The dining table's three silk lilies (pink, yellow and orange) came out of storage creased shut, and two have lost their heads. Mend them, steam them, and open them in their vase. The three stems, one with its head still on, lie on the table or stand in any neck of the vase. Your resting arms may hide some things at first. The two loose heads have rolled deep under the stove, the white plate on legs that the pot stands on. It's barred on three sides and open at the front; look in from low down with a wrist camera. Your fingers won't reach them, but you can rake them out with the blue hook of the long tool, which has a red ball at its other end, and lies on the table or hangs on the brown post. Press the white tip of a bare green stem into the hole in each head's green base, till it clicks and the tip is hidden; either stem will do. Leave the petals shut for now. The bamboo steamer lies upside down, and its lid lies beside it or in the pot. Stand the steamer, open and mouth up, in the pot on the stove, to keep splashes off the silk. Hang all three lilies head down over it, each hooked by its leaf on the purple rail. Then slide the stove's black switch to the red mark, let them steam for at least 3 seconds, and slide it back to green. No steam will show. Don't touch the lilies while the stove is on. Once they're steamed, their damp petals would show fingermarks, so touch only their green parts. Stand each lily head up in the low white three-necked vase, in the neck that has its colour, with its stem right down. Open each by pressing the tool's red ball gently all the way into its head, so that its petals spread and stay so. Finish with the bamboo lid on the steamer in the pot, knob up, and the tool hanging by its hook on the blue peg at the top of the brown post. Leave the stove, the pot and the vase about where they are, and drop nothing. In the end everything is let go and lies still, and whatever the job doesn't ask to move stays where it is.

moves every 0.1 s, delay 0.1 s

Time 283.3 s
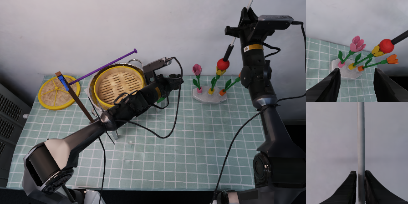C560 R574590388505479598600499495008 L520636355557542571573434481039

R501532512492500500492
R501531511492500500492
R501528510493500500492
R501527509493500500492
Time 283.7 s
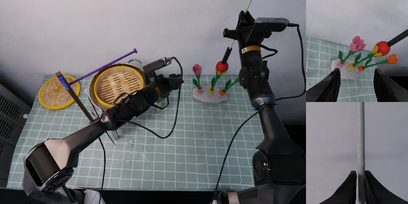C560 R574594390505482598600499495008 L520636355557542571573434481039

R501527509493500500492
R501526508493500500492
R501524507494500500492
R501522507494500500492
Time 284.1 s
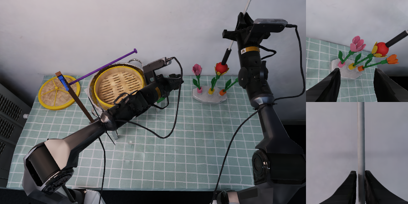C560 R575595390505483598600499495008 L520636355557542571573434481039

R501522507494500500492
R501522507494500500492
R501522507494500500492
R501520506495500500492
R501515504496500500492
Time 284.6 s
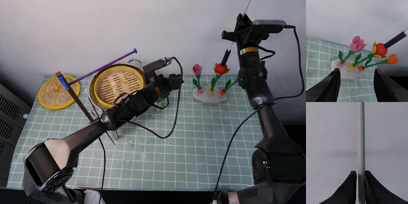C560 R574597391505484599600499495008 L520636355557542571573434481039

R501512503496500500492
R501511503496500500492
R501511503497501500492
R501510503497501500492
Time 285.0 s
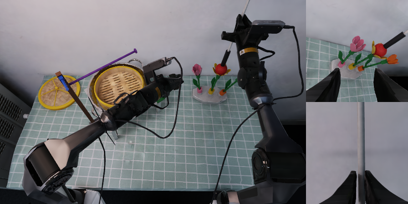C560 R574598391504484599600499496008 L520636355557542571573434481039

R501510503497501500492
R500509502497500500492
R499509502
R499508502
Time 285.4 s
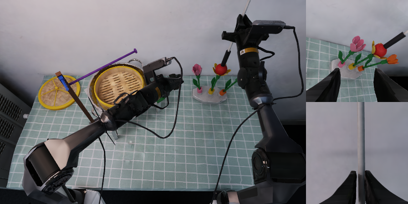C560 R575598391505484599600499495008 L520636355557542571573434481039

R499507502
R500506502
R500506502
R500505501
R500505501
R500505501
R500505501
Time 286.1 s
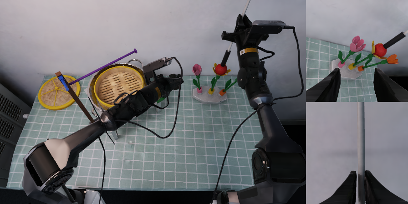C560 R575598391505484599600499495008 L520636355557542571573434481039

R500505501
R500505502
R500505501
R500505501
R500505502
R500505499
R501506496
R501506494
R501506492497500500492
R506507497497501500492
R511507501497503500492
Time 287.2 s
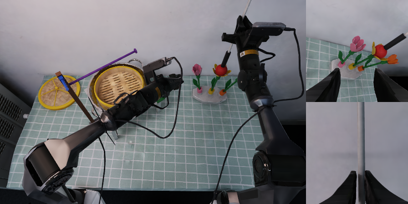C560 R574598389505484599600499495008 L520636355557542571573434481039

R512506506497503500492
R512506510498503500492
R507505513
R502505514498500499492
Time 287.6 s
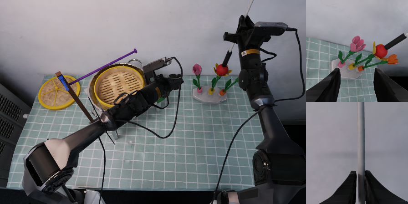C560 R576598390506484598600500494008 L520636355557542571573434481039

R496504512
R490504510499498499492
R487504506499497499492
R485504502498497499492
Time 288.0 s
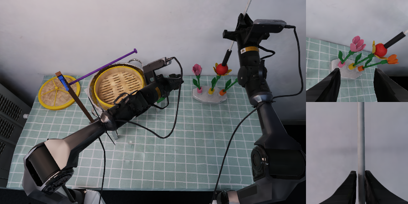C560 R576598393506484599600500494008 L520636355557542571573434481039

R486504497498497500492
R488505494498497500492
R495506490498499501492
R500506489497500502492
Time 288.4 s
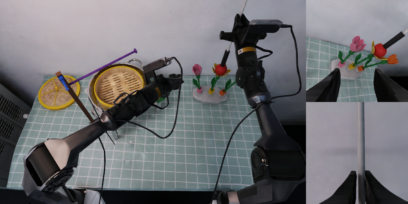C560 R573598392504484599600497496008 L520636355557542571573434481039

R505506491497501502492
R508506494497501502492
R508506496497501502492
R507505501497501502492
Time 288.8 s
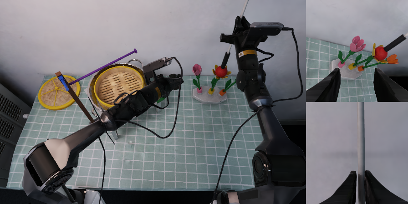C560 R573598389504484599600497496008 L520636355557542571573434481039

R505504504
R503504507
R502504508498501501492
R502503507
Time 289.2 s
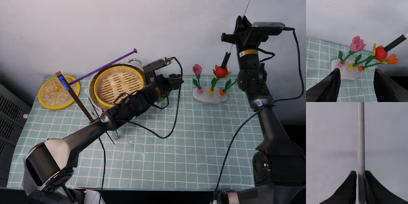C560 R574598390504484599600498496008 L520636355557542571573434481039

R502503505
R501503504
R501503503
R501503503
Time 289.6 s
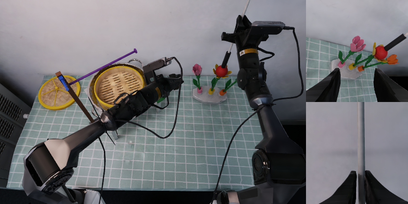C560 R574598390505484599600498495008 L520636355557542571573434481039

R501503503
R501504503
R501503503
R501503503
R501503503
R501504503
R501504503
R501504503
R501494499501500501492
R500485496503500501492
R500474491505500501492
R500463487508500500492
R500449481511500500492
R499435475515500500492
R499437476515500500492
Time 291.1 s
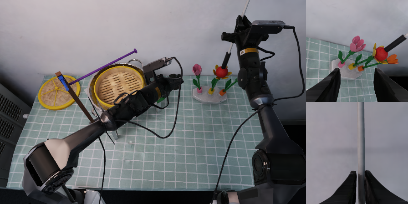C560 R574598390505487599600498495008 L520636355557542571573434481039

R500439476516500500492
R500440477516500500492
R500441477517500500492
R500441477517500500492
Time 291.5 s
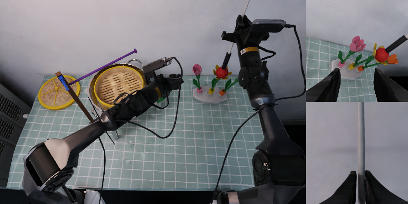C560 R574598390505488599600498495008 L520636355557542571573434481039

R500441477517500500492
R500447480515500500492
R500462486511500500492
R501481493506500500492
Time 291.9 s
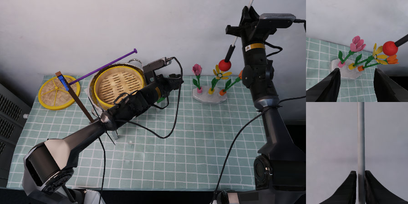C560 R574586386504477597600498495008 L520636355557542571573434481039

R501497499
R501503502
R501504502
R500504502
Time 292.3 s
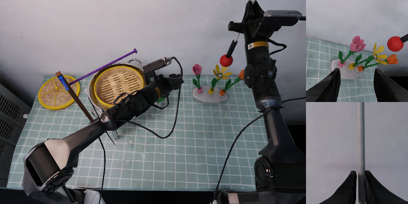C560 R574582384504473596600498495008 L520636355557542571573434481039

R500504502
R500504502
R500503502
R500503501
R500503501
R500503501
R500502501
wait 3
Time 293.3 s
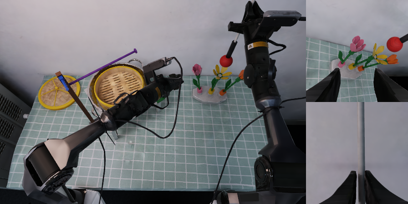C560 R574582385504474596600498495008 L520636355557542571573434481039

hold
R515496499500503500492
R529492498500506500492
R538490497500508500492
R542492495500510500492
R541496495500510499492
